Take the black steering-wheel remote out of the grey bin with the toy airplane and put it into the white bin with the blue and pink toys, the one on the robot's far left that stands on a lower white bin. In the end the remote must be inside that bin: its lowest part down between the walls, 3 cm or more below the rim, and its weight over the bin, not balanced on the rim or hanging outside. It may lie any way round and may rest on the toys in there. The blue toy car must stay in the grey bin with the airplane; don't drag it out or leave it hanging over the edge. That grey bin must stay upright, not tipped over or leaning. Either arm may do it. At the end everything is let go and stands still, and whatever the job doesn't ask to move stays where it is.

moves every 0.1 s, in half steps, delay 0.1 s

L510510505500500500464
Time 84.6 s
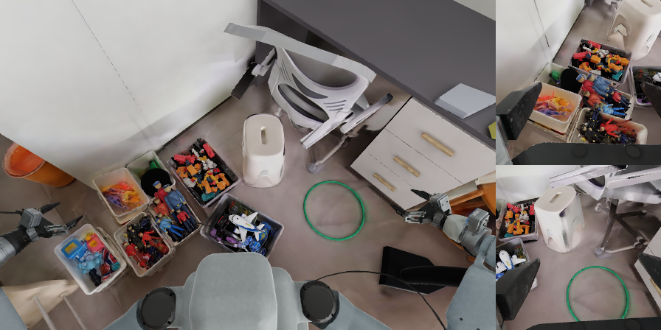C565 R634715325457558569585502552102e624699199 L351715312537559571589499455102e371701188

L519520512500500500464
L537536519500500500472e509486487
L548548524500500500491e511484483
L566570526
L579580533496504500500
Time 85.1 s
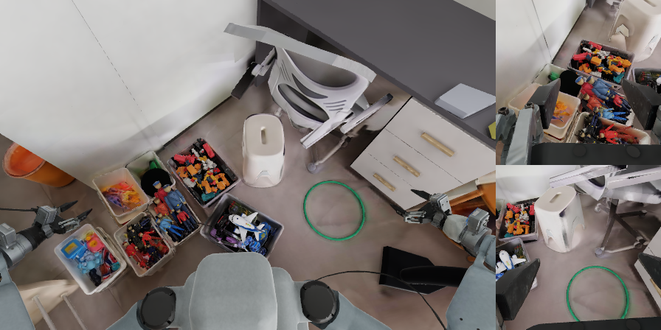C565 R634715325457558569585502552102e624699199 L358723317536559573590499456066e373700186

L589580534496506502500
L592578532496504502500
L596578528496504502500e500494500
L594578524494504501500e496488504
L597580518492504503500
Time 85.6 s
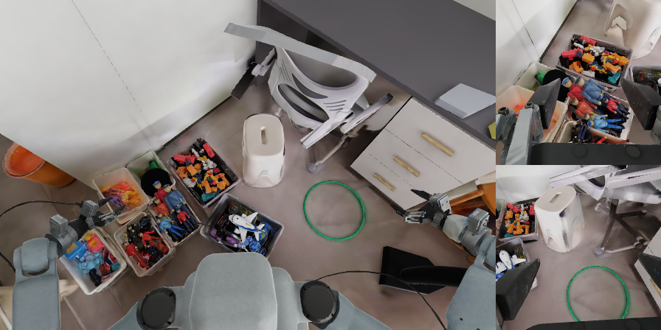C565 R634715325457558569585502552102e624699199 L378742326535562571590500455066e373702186

L599580518492504503500
L601580517492506503500
L599576514490506503500
L599576512488506503500
L599576510488506505500
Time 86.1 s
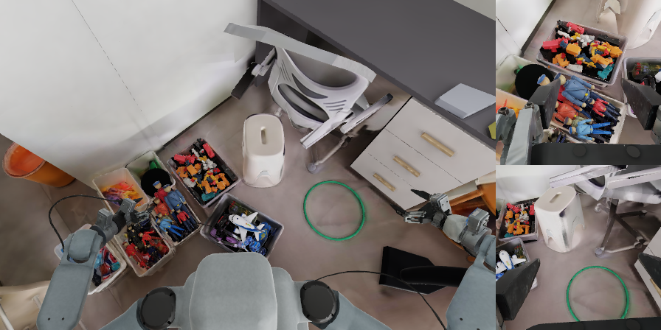C565 R634715325457558569585502552102e624699199 L400762332534568565589500454066e369701193

L598578504487506507500
L598578500485506507500
L598580498483506507500
L597580498483506509500
L593580494481508510500
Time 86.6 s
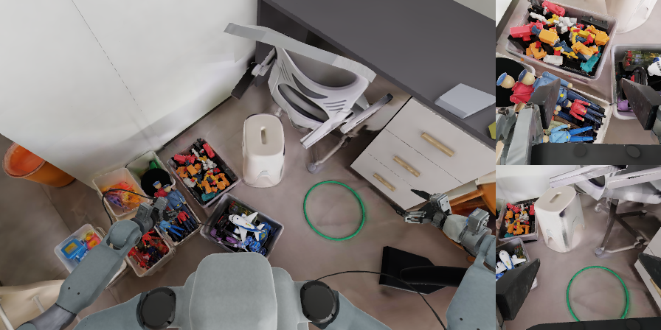C565 R634715325457558569585502552102e624699199 L423782335530577556588501452066e360701215

L593580490481508510500
L589582490481506510500
L588584485479508512500
L579588487477508514500
L575588486477506514500e551498683
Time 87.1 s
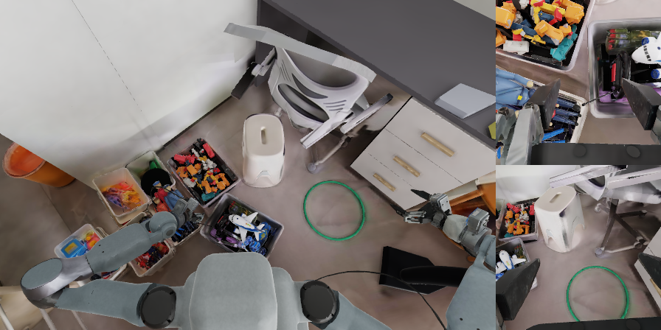C565 R634715325457558569585502552102e624699199 L446803333524589539585501447066e358702254

L564584483477506514500e564492666
L545576486481506516500
L535566491483504513500
L529560486483504511500e564498592
L517546493489502509500e560484575
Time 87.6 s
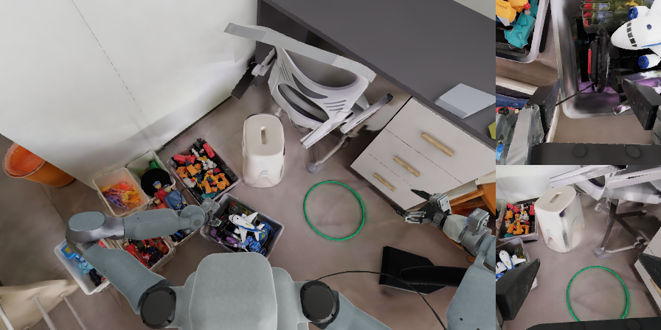C565 R634715325457558569585502552102e624699199 L461822328515597520582499443066e372704289

L508534497493504507500
L504524496494502505500
L504518496496500504500e533480535
L500510498e524476524
L494502501
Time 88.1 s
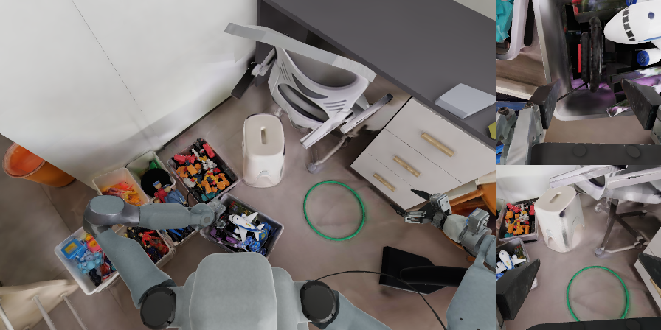C565 R634715325457558569585502552102e624699199 L464830326511598514581499442066e382702301

L496500502
hold
hold
L504510500
L506520497
L508540495e532506529
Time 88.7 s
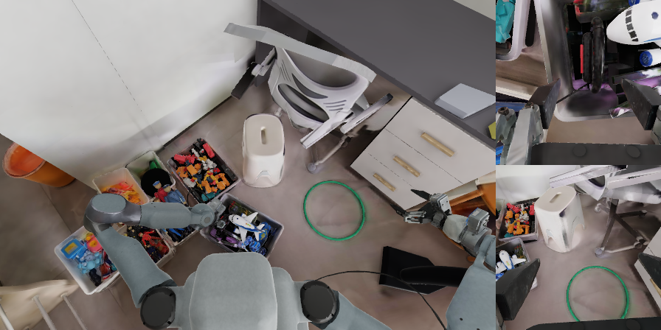C565 R634715325457558569585502552102e624699199 L464830326511598514581500442066e384701302

L508554497e541510536
L502558502
L502558504
L502536502
L502532502e528504520
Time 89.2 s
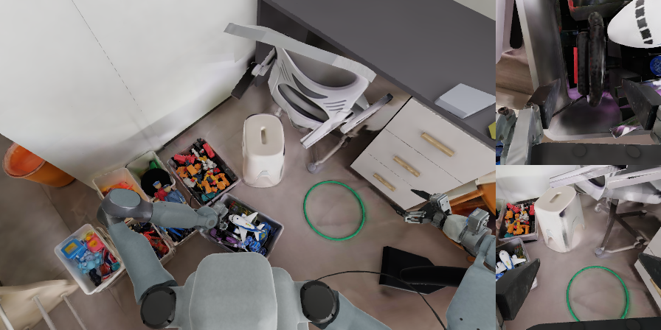C565 R634715325457558569585502552102e624699199 L466843326511598514581500442066e392706309

L503536506e534502523
L497536506
L496522504
L500518500
L504518502e529496517
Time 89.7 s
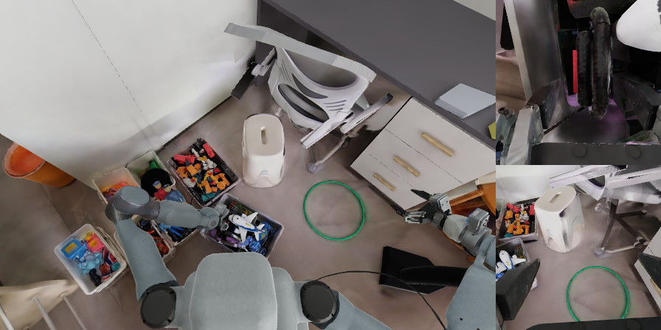C565 R634715325457558569585502552102e624699199 L466849327511598514581500442066e396708312

L502518500e532492521
L498514504
L498512504
L502512502
L502514500e523496512
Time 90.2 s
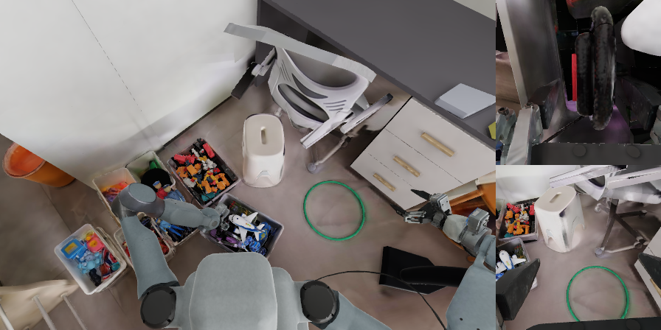C565 R634715325457558569585502552102e624699199 L467853328511598514581500442066e401708315

L500514500e529492515
L498508502
L496502504500500502460
L500500502500500500460
L500500502500500500460
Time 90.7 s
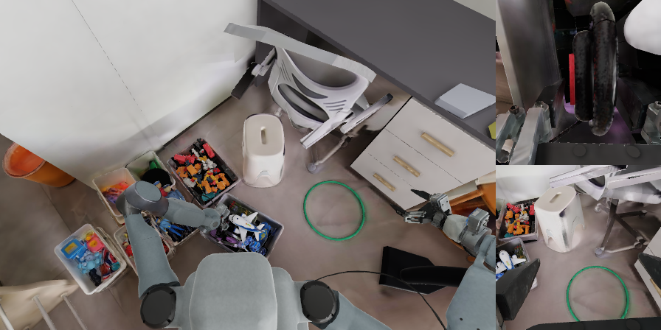C565 R634715325457558569585502552102e624699199 L467855328511598514581499442046e405707317

L500500500500500500464
L500500500500500500468
L500500500500500500468
L500500500500500500468
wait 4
L500490500
L498482502
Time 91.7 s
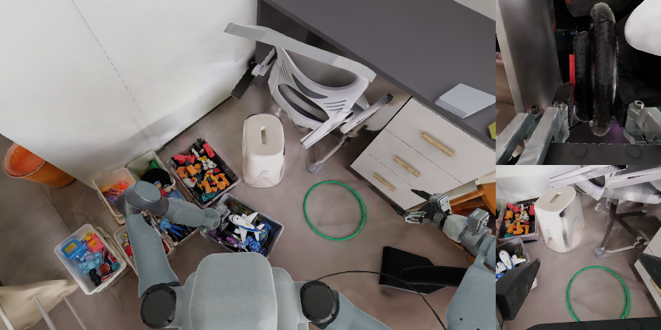C565 R634715325457558569585502552102e624699199 L467855328511598514581500442034e405707317

L496466504
L496456502e494458499
L496442504e488446495
L494432503
L490418503
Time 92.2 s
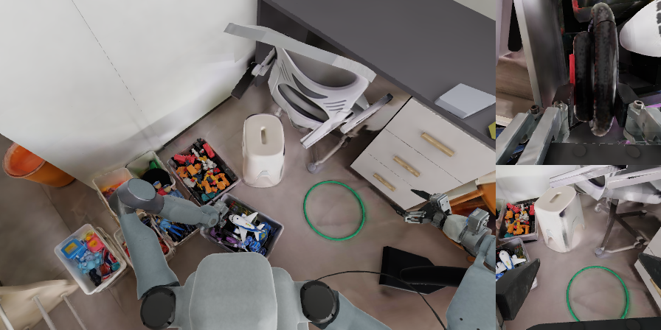C565 R634715325457558569585502552102e624699199 L465845329510598514582500442034e402697315

L490410503
L484396505
L478388504
L470384503500502498490e440422431
L464388501498504496490e439424420
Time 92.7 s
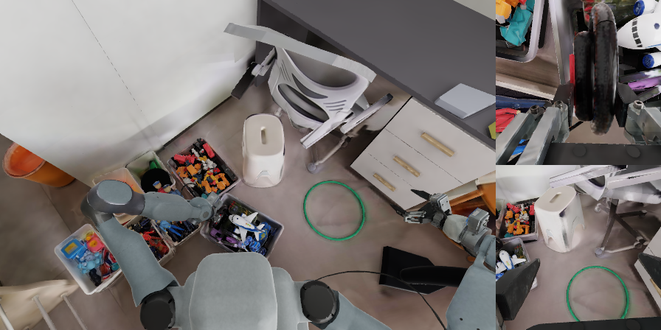C565 R634715325457558569585502552102e624699199 L460820330510599514581500442034e392679305

L456392498499504494490
L446396499
L433408490500502496490
L427414488501504494490e454442382
L415428481499502494490e460452376
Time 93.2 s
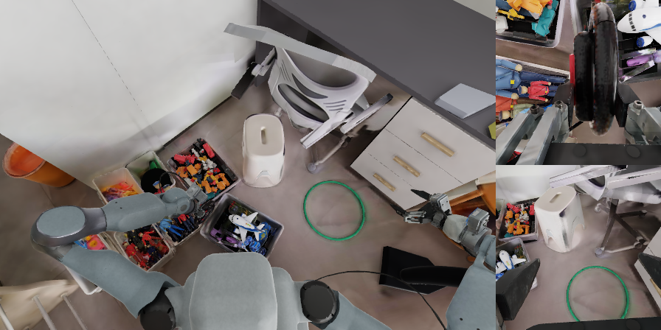C565 R634715325457558569585502552102e624699199 L446795329515598511579495439034e376664280

L404434478500502496490
L400448471498500496490
L398454469498500496490e499456394
L392464469498500496490e508460404
L390468471
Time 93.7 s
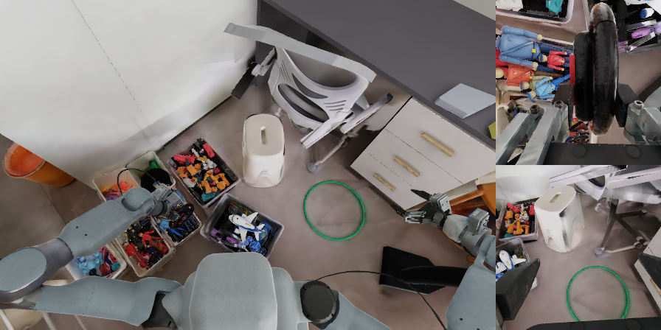C565 R634715325457558569585502552102e624699199 L422781321520598508576490436034e371653252

L388474466500498498490
L391478463498500496490e541444461
L387484458e544444480
L381488456498500500490
L388492452496500498490
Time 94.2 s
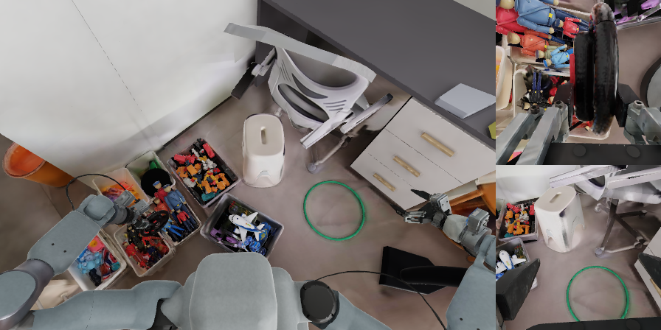C565 R634715325457558569585502552102e624699199 L395776311524597506575486435034e377643238

L387492456496500498490
L387496454496500498490
L388498452498500500490
L390502448498500500490
L392504449496502498490
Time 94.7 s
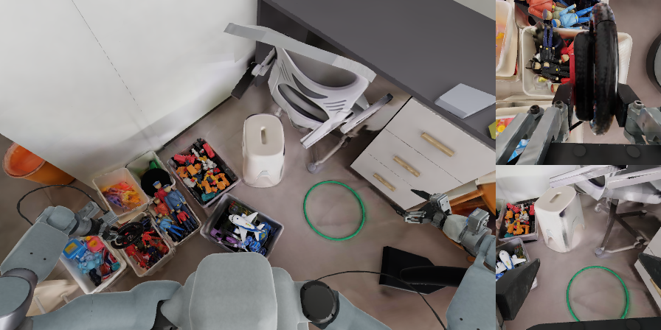C565 R634715325457558569585502552102e624699199 L371775299526596503573482434034e378642235

L392510447
L392512445496500500490
L395518439494502499490
L394524443496502500490
L401534439496500500490
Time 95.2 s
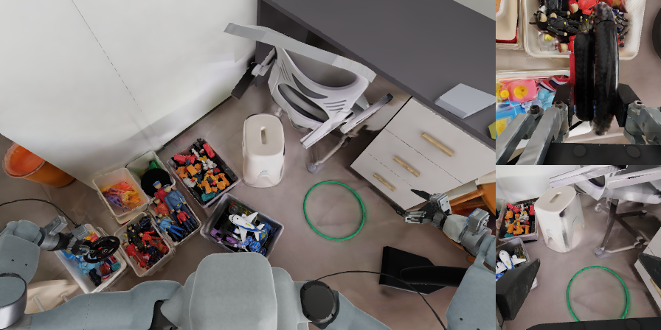C565 R634715325457558569585502552102e624699199 L345777285529596498570478432034e372649235

L403540440496500500490
L418550447496502500490
L430558454496502500490
L453558468e474556520
L466556477498500502490e480548518
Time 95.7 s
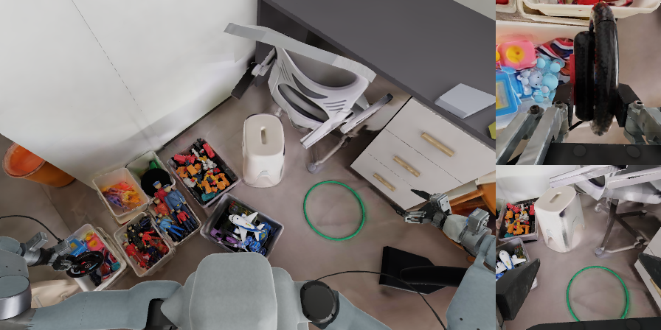C565 R634715325457558569585502552102e624699199 L324791270531595494568474431034e363666237

L479544488
L488536495
L492524501
L494516501
L498508502
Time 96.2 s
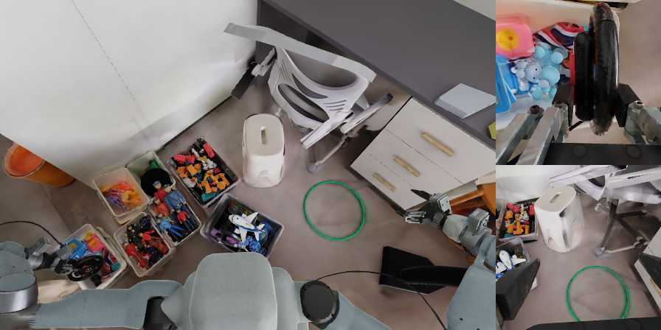C565 R634715325457558569585502552102e624699199 L320800267531595493568473432034e360674239

hold
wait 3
L504512498
L510524499
L518544498
L522558496498502498490
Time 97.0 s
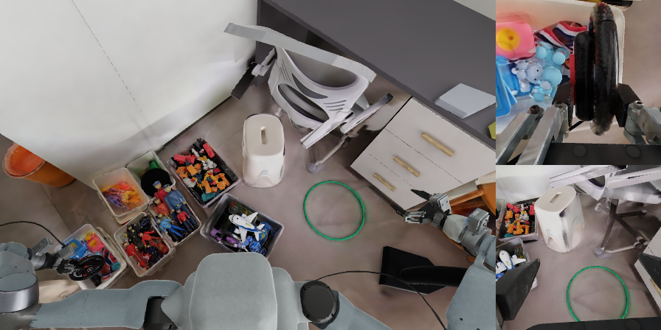C565 R634715325457558569585502552102e624699199 L320804268529595494568475431034e359676239

L518558498
L510548501
L502536500
L500518502
L498516500
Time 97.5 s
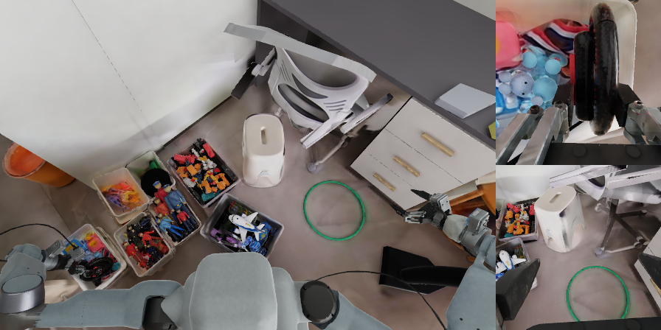C565 R634715325457558569585502552102e624699199 L323816267531595493567473431034e357685238

L498518502
L500520500
L500516502
L498512500
L500512500
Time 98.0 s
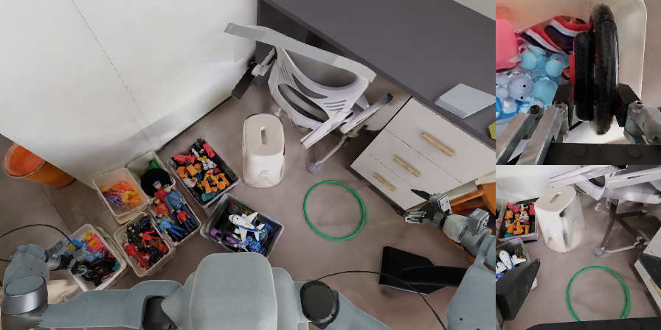C565 R634715325457558569585502552102e624699199 L323821267531595493567473431034e356689237

L500512500
L500512500
L498508500
L498504500
hold
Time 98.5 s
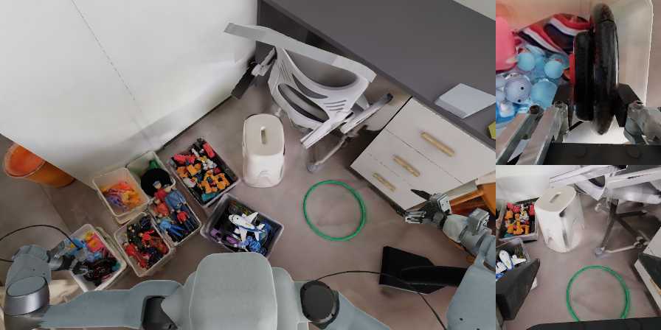C565 R634715325457558569585502552102e624699199 L323823267531595493567473431034e356691236

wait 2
L500502500500498500539
L500502500500498500539
L500502500500500500534
L502500500500500498516
hold
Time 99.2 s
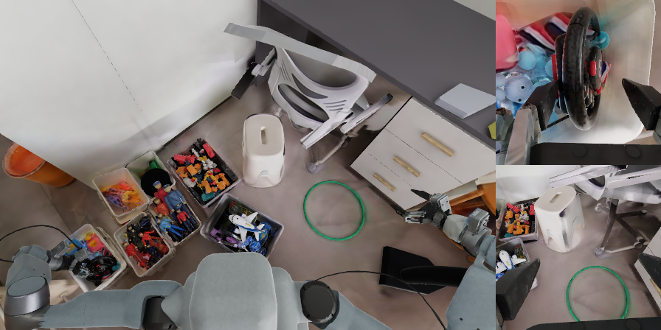C565 R634715325457558569585502552102e624699199 L323823267531595493567473431070e356692236

hold
hold
hold
L496488502
L492476501
L484456503
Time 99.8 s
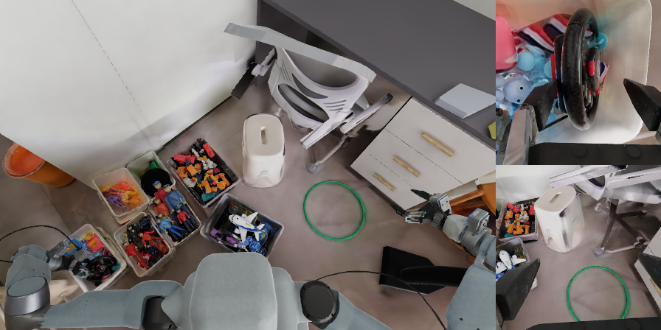C565 R634715325457558569585502552102e624699199 L323822267532595493567473431071e356691236

L480442502
L480438502
L484440503
L484440501e511454517
L486438501e510452519
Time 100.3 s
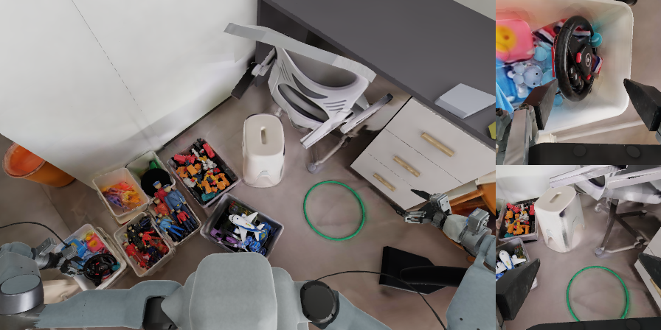C565 R634715325457558569585502552102e624699199 L319808269532595494567473431071e358682238

L486440495
L488440497
L492452497
L494464499
L498482498
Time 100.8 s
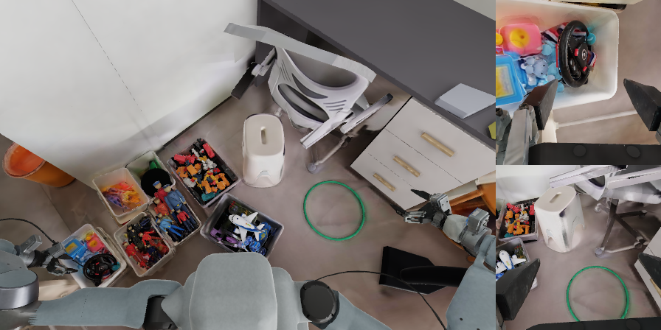C565 R634715325457558569585502552102e624699199 L316793269531595493567473431071e360673241

L500494498e503490508
Le503494508
hold
hold
hold
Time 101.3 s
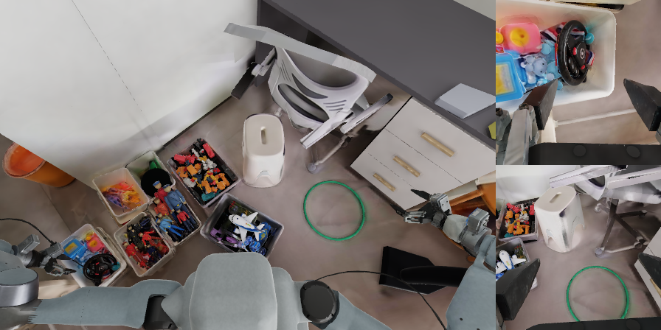C565 R634715325457558569585502552102e624699199 L316792268531595493567473431071e360672242

hold
hold
hold
hold
hold
